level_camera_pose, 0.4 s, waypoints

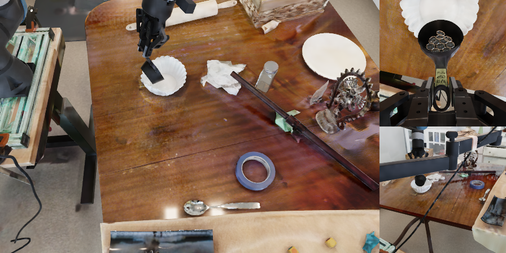R -123 541 524, -36 90 -25, 56 -1 -83, 20. Camera 738, 0 89 46, 100 0 0
R469635381464590475556499417020

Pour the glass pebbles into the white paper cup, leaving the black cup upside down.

R476637386446576463556499417000
